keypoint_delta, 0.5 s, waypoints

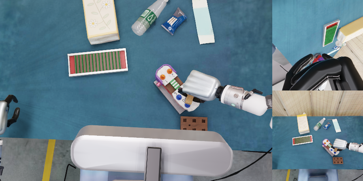R 190 935 153, -22 87 -43, -88 1 47, 21, tips -22 103 110, -42 122 137, -43 79 92, -54 79 74, -68 84 61. L -414 931 125, 62 67 40, -6 -47 88, 17, tips 29 97 114, 53 115 133, 49 78 87, 63 78 74, 72 83 55. Camera 1117, 0 98 19, 100 0 0

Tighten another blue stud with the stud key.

R469496512500499504534498477t500500500i500500500m500500500r500500500 L500500500500498504501502496t500501499i500499500r500500500
